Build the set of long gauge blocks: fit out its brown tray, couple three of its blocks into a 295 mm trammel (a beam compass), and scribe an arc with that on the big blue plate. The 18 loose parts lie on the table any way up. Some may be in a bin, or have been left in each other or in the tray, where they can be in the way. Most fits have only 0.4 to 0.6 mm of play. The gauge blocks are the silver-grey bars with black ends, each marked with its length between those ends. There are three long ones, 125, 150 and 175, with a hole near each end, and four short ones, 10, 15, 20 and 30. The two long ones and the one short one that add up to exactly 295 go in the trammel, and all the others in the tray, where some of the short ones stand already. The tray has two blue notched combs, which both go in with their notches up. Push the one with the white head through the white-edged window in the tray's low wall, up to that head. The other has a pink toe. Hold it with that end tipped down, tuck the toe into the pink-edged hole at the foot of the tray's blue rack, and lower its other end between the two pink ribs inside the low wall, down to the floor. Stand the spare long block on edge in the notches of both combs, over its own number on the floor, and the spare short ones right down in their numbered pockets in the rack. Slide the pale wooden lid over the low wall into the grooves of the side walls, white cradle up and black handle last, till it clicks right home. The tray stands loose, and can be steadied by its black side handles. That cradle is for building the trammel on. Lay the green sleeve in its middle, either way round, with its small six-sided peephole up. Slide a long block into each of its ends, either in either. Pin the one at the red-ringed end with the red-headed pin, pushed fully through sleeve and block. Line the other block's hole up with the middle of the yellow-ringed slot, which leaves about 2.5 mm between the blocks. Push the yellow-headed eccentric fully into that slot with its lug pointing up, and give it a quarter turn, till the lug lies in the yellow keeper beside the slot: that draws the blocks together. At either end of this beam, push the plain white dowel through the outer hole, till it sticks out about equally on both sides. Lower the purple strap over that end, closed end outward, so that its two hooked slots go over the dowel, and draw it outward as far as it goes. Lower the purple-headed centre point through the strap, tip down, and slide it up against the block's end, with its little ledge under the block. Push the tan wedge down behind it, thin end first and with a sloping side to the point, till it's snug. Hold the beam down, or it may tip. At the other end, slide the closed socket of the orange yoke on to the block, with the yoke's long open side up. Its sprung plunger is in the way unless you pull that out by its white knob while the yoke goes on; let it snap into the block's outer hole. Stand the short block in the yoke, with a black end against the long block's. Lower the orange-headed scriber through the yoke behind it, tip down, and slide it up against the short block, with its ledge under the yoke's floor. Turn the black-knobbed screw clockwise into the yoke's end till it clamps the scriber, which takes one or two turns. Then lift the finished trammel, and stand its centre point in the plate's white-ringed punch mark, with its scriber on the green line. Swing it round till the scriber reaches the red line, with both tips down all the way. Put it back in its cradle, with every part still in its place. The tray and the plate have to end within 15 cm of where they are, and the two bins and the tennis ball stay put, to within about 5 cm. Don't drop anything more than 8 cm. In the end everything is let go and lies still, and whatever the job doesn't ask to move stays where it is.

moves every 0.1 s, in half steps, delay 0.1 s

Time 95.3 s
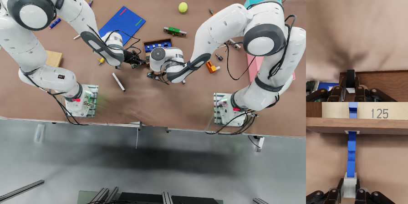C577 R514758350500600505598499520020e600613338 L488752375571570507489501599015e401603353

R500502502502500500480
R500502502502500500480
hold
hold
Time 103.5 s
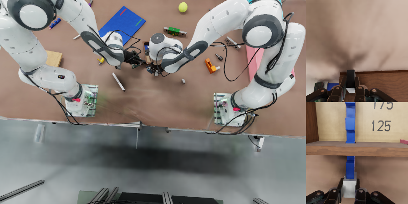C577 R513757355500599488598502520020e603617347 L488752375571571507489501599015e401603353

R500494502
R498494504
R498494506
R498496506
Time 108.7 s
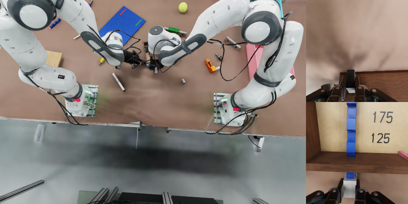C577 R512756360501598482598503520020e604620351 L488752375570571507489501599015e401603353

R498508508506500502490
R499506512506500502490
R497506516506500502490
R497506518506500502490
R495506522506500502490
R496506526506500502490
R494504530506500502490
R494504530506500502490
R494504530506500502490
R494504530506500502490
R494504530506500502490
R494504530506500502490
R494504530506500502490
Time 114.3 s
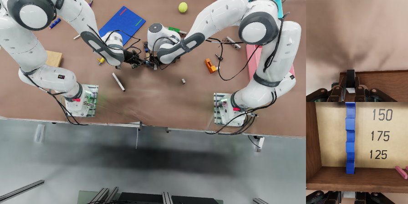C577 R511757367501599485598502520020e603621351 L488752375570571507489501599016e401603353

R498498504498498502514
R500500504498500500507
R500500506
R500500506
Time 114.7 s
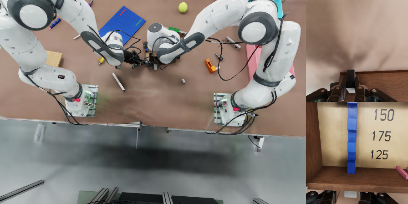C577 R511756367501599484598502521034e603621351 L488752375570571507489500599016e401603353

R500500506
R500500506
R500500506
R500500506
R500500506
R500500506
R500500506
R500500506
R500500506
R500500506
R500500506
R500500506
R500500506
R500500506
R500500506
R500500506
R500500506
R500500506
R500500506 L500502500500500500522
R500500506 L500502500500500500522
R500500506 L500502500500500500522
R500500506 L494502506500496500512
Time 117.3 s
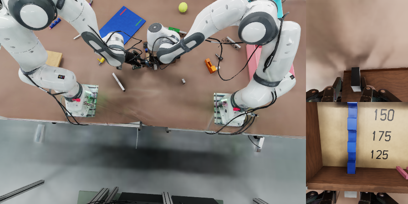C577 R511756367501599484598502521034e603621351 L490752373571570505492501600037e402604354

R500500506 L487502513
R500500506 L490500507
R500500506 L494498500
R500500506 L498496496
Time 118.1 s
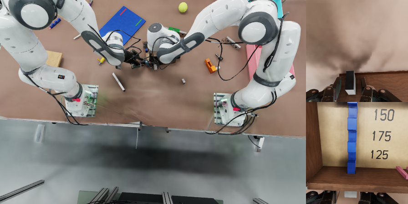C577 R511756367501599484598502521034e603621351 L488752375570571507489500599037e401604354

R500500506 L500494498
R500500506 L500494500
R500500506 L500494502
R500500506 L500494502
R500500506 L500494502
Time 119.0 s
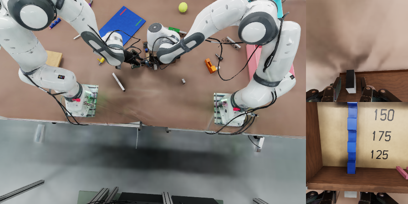C577 R511756367501599484598502521034e603621351 L488752375570571508489499599037e401603352

R500500506
R500500506
R502474502 L482482497
R502448500 L464464496
R506416498500502502504 L436444500496498500500
R514390493 L412430503
R532396502502514498500 L395444520496496506500
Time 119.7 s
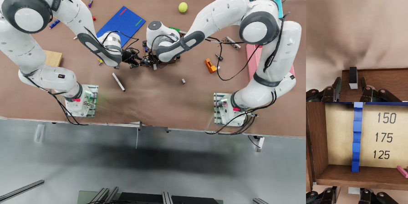C577 R509752368499599484598504520036e604620351 L485748375571570507489501599037e399600347

R548416505502522494500 L390464533495494510500
R563444510504528492500 L392480540493494512500
R564472498501524490500 L426490530492496508500
R568486494501528490500 L430496536492496508500
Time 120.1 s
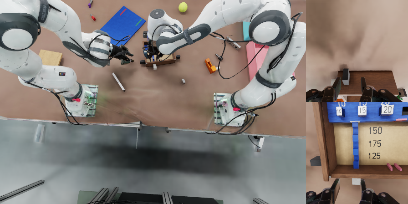C577 R509739374495599486599506512038e608614347 L469742379567574509485502599037e396594331

R570490494499532490500 L430500540490496509500
R572488502501538490500 L421502547489494511500
R566488498502532492500 L434500540490494507500
R566488500504532494500 L432500540490494509500
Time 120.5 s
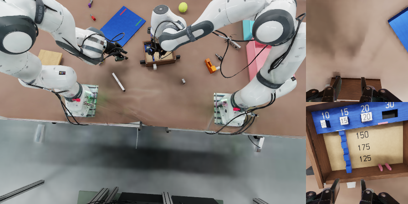C577 R513738378495599486600505499038e611612347 L459743384563577508481505598037e394594327

R564490500504534494500 L428498540490494509500
R568492504504538494500 L419498547491494511500
R562494498502532494500 L432496540492496508500
R564496498502534494500 L430496540492494508500
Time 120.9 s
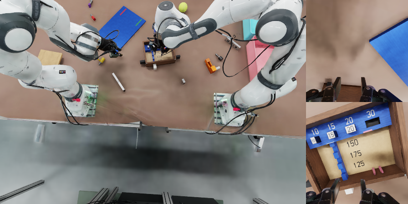C577 R517736383494599488599505485038e613610345 L449743390560580508477508597037e393593327

R564498500502536494500 L426498540491494511500
R566498504502540494500 L417498547491494511500
R560498496502532494500 L430498540492494508500
R560498498502532496500 L429498544492494508500
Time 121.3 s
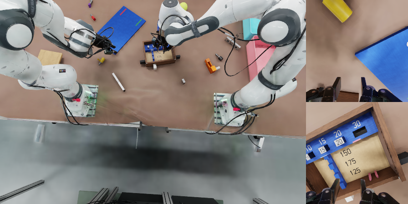C577 R521736388492599490595504471038e614609345 L438743395556583507473510596037e391593327

R562498498500534496500 L427500544491494511500
R564498504500540496500 L417498551491492513500
R560500496500534496500 L433496548492494508500
R560498498500534496500 L431496554494492508500
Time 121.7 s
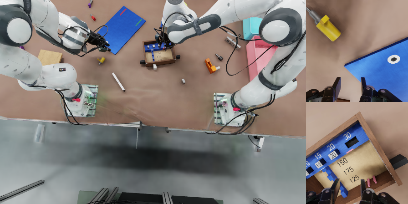C577 R525736393491599492590505457038e616608344 L427743399551586506468512594037e389593328

R560498496500536496500 L427496558493492510500
R562498500500538496500 L420498563493492510500
R558498495500532496500 L433500558494494508500
R558498495500534498500 L429502560494494508500
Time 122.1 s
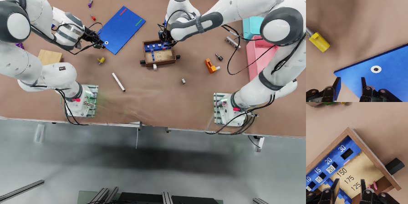C577 R529736398489599493583505445038e617608344 L417743405546588506464513592037e387593329

R558498497500536498500 L425506559493492510500
R562498500500540498500 L416510565491492511500
R558498493498532496500 L431512558492494508500
R558498495498534498500 L428516562490492509500
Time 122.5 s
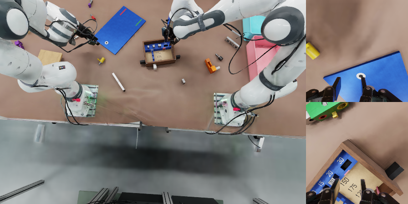C577 R533736403487599496574507433038e619607344 L407741410541591507459512590037e385593330

R556498497498536498500 L424518563490492509500
R558498501498540498500 L414518569491490511500
R554498493498532498500 L428518562492494506500
R554498493496534498500 L424520565492492508500
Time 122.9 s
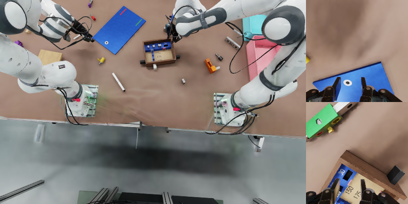C577 R537736409486599497564507423038e620607344 L397741416537593506454513588037e382593333

R554498495496536500500 L418522565492492508500
R558498499496540500500 L408520570491492511500
R552498491498534500500 L422520563492494508500
R554498491496534498500 L418522565492492508500
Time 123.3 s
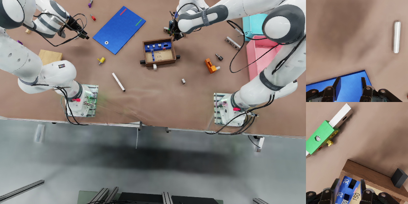C577 R541736414484599499552507415038e621607345 L387741421532594505450513585037e379594337

R552496493496536500500 L414524565493492510500
R554496497496540500500 L404524570493490512500
R550496491496532500500 L417522561493492510500
R550498491496534500500 L413524561493492510500
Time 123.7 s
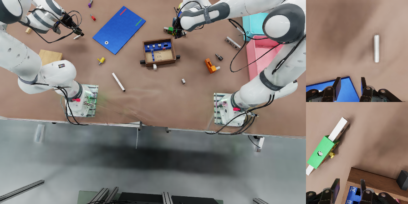C577 R545736419482598501539508408038e622607345 L377741427528596505445512583037e375596341

R550500493494536500500 L410524563493492510500
R552500497494540502500 L400526568493490512500
R548500491494532500500 L413526559495494510500
R546502493494534502500 L409528560495492510500
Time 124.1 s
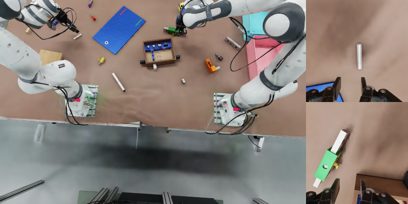C577 R549736424481598502525507403038e623607346 L367740433523597504440511579037e372597345

R546504495494536502500 L404530562493492512500
R546504499494540502500 L394528566493490514500
R540506492494532502500 L407528558493492512500
R540508494492534502500 L405530560493492512500
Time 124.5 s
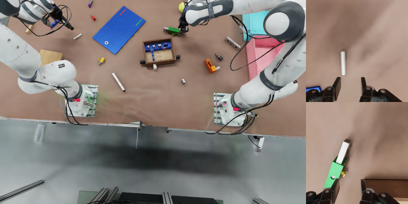C577 R554736428480598504511507401038e624607346 L357740439519598504436509576037e369599349

R540512498492536504500 L403532560493492514500
R542514503492540504500 L394532564493492516500
R536516498492532504500 L409532558495494514500
R534518500492532504500 L405532560493494514500
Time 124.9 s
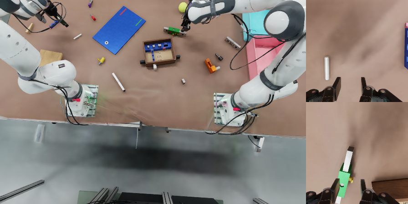C577 R558736433478597506496505400038e625607347 L346740445515599504432507573037e366602353

R532520502492536506500 L401534560493492514500
R533520508490538507500 L394534562493490516500
R528520502492532504500 L405534556493492516500
R520516493492524502500 L411536551493494516500
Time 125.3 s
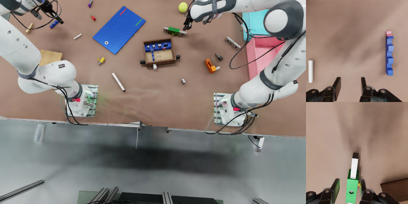C577 R563738437476597508483504402038e626608348 L336740451510599503428505569037e364605358

R509512485494516502500 L419536547493496514500
R501508480494512502500 L424536543495496514500
R501506478494508502500 L428534538495496512500
R501506478494508500500 L432534532495496512500
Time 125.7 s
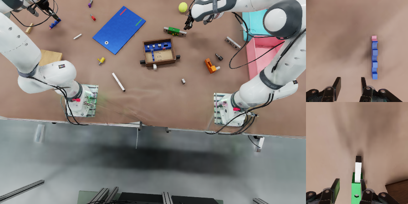C577 R564739438476597508478503403038e627609349 L329740456507600503426503567037e362608362

R501506476494508500500 L438534528493498512500
R503506478494506500500 L441534526493498512500
R503504478 L445534523495500512500
R503502480 L445534523495500512500
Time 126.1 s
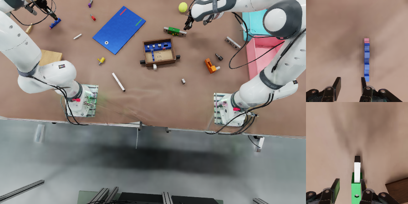C577 R564740438476597508475501403038e627609350 L325740458505600503424502565037e361610364

R501500484 L445534521495500512500
R501496490 L449534519495500510500
R502494494 L455534517495500510500
R504492496 L459534514493500510500
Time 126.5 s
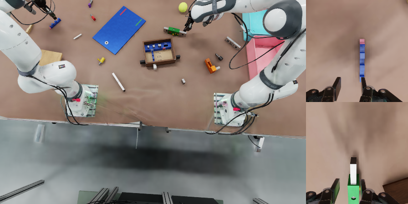C577 R564741436476597506474500403038e626609349 L323740460504600503424501565037e361611365

R504492498 L461534512493500510500
R504492498 L463534510495502510500
R504494498 L463534510495502510500
R504498498 L467532510494502508500
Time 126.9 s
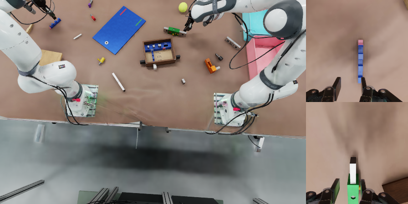C577 R564740436476597506474500403038e627608349 L322741460503600502424501564037e361612366

L477528509
L488520507
L498510504
hold
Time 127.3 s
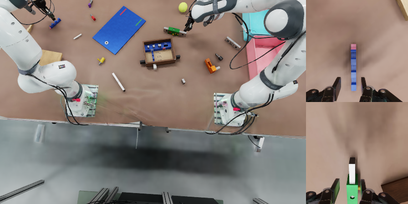C577 R564740435476597506474500403038e627608348 L318745461500600500424500565037e359615369

R500500504 L502492498
R500500504 L502490494
R500500504 L502492492
R500500504 L502494492
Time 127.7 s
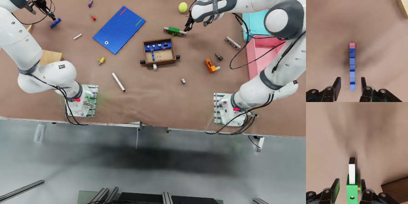C577 R564740435476597506474500403038e627608348 L318745462500600500424500565037e359615370

R500500504 L504494492
R500500504 L504494492
R500500504 L504494492
L506496492
L506498492
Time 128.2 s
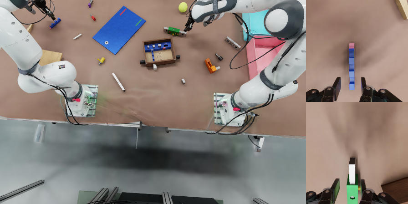C577 R565740435476597506474500403038e627608348 L318745462499600500424499565037e359615369

L506500492
L504502494
hold
hold
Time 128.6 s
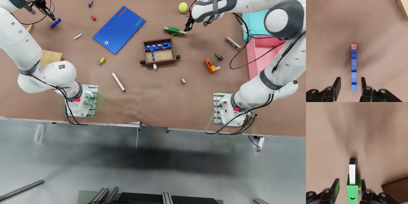C577 R565740435476597506474500403038e627608348 L318744461500600500424500565037e360615369

hold
L500500504
L500500504
L500500504
L500500504
L500500504
L500500504
L500500504
L496520508
L493538510
L493544510502500498500
L492554508
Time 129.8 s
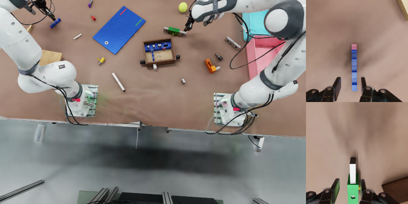C577 R564739435476597506474500403038e627608348 L318745461500600500424500565037e359615369

L492556508
L493552510
L493546510
L493536512
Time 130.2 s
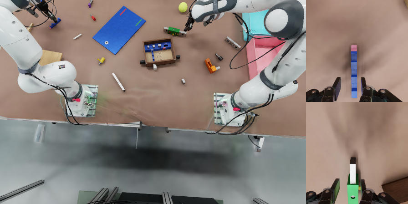C577 R564739435476597506474500403038e627608348 L318751461499600499424500565037e359617371

L493532512
L493530512
L495532514
L495534514
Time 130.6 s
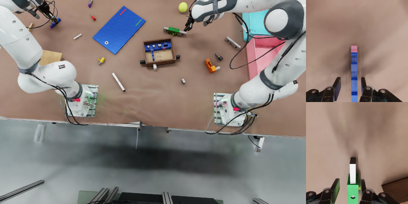C577 R564739435476597506474500403038e627608348 L318754460499600499424500565037e358618372

L495532514
L495526514
L493522514
L493518514
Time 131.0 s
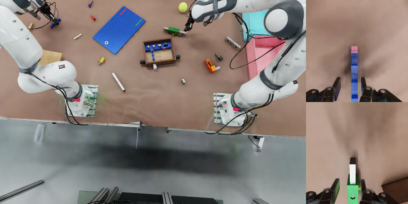C577 R564740435476597506474500403038e627608349 L318756460499600499424500565037e358619373

L493516516
L493516516
L495516514
L497512512
L498508508
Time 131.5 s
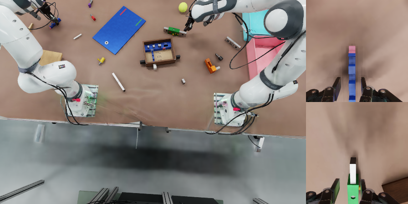C577 R564740436476597506474500403038e627608349 L317757461500600500424500565037e357621374

L500502504
L502498502
L504494500
L504494498
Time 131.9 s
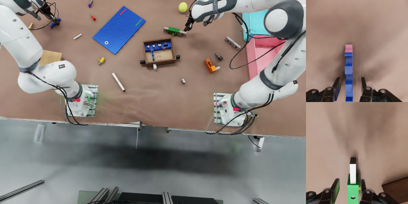C577 R564740436476597506474500403038e627608349 L317758463501600500424500565037e356622375

L504496496
L502496494
L502496494
L502496494
L502496494
L502496494
L502496494
L502496494
L502496494
L502496494
L502498494
L502498494
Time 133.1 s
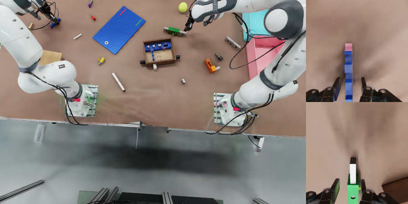C577 R564740436476597506474500403038e627608349 L317758463501600501424500565037e357622375

L502500494
L502500496
hold
hold
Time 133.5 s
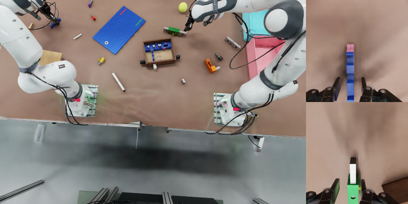C577 R564740436476597506474500403038e627608349 L317758462501600500424500565037e357621374

hold
L498500500500500502463
L498500500500500502462
L500500502500500502465
